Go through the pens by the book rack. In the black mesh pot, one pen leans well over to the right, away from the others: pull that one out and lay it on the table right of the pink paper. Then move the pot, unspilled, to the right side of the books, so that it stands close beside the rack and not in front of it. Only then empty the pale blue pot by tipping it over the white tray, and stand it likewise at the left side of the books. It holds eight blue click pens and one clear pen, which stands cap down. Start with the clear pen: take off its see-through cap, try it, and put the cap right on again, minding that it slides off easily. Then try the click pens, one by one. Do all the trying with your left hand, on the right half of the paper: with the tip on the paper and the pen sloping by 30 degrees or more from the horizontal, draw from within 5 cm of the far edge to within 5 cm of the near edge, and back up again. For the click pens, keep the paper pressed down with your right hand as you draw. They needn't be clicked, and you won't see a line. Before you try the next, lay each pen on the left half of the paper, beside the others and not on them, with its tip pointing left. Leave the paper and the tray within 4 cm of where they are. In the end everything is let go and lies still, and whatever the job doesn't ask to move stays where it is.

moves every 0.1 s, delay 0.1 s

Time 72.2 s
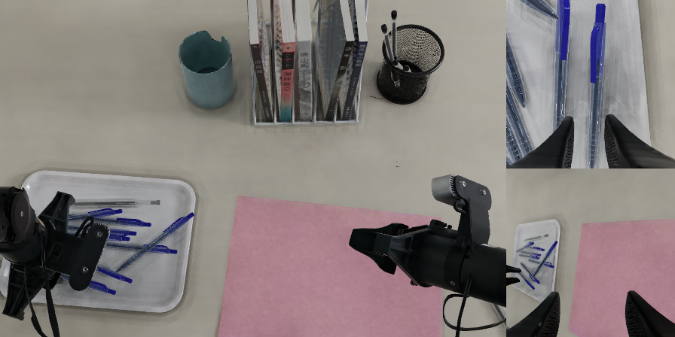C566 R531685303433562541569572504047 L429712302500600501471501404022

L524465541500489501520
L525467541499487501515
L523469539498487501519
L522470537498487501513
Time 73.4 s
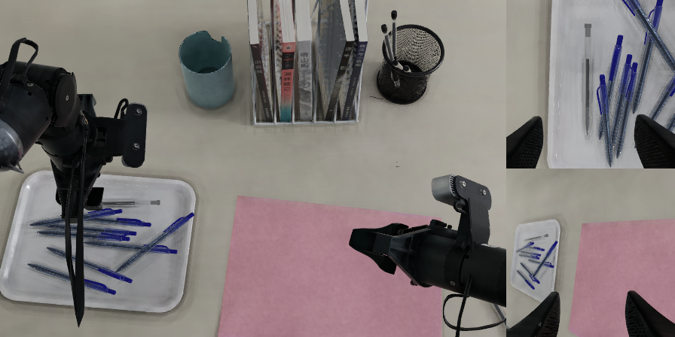C566 R531685303433562541569572504047 L444694327501600501500501400066

L500496500
L500497500
L500498500
hold
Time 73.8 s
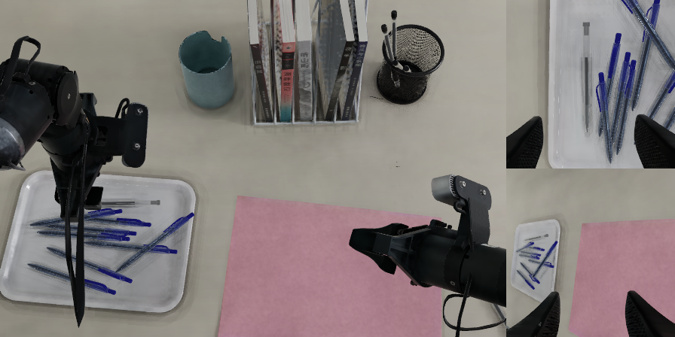C566 R531685303433562541569572504047 L444693327499600500499500400066

hold
hold
L501505501501500500490
L503510502501500500490
L506524504501500499468
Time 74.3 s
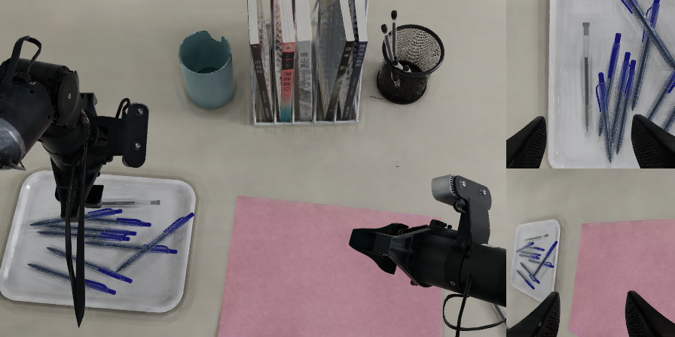C566 R531685303433562541569572504047 L444693327499600500499500400059

L508538504500500499473
L507533503500500499487
L506535502500500499484
L507539502501499499485
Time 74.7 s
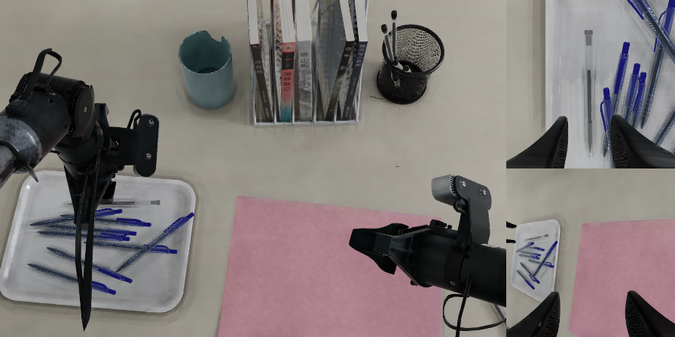C566 R531685303433562541569572504047 L446702328499600500498500400027

L506533502501499499493
L504530501
L502528501
L502523500
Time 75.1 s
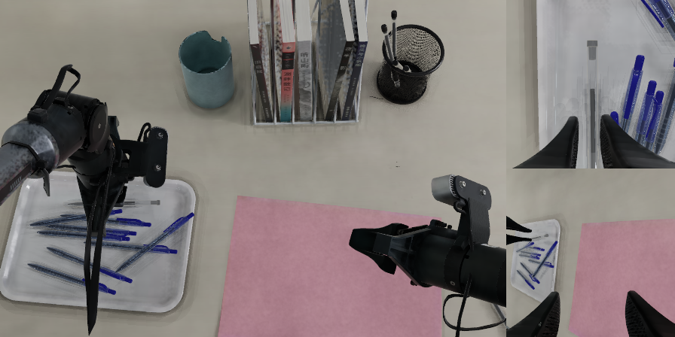C566 R531685303433562541569572504047 L447711328499600501498501400016

L502518500
L502511499
L501508499
L501506498
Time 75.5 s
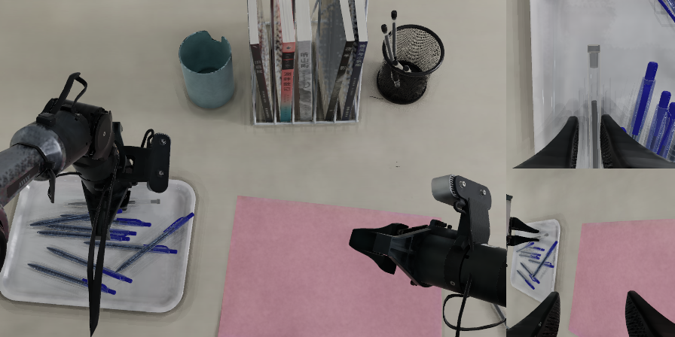C566 R531685303433562541569572504047 L447715329499600501498501400016

L501506498
L501506498
L501506498
L501506498499499499484
L501505499499499499484
L500505497498499500494
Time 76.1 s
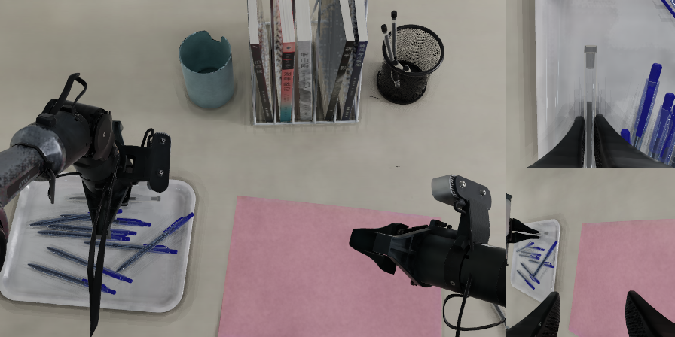C566 R531685303433562541569572504047 L448715329499600502498502400007

L500505496498500500494
L500505497498500500494
L500499497
L499493497
L498481497
L498470497
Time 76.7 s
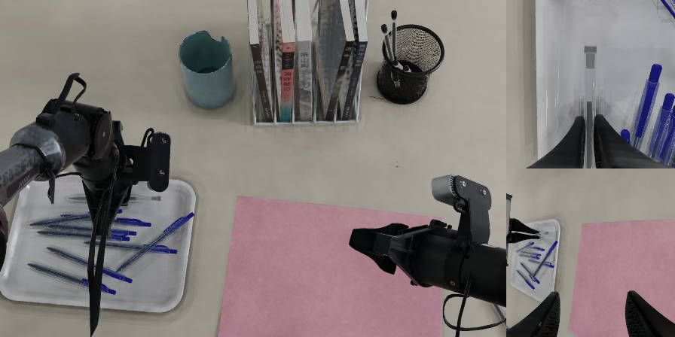C566 R531685303433562541569572504047 L448715329500600501499501400007

L498466500
L498465505
L499474506503500500494
L499481505
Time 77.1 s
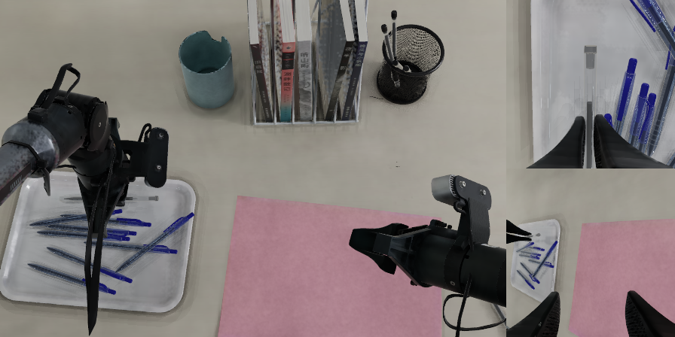C566 R531685303433562541569572504047 L448709327500600498499498400007

L498485505
L498486505503501501494
L498486505503501501494
L498489504
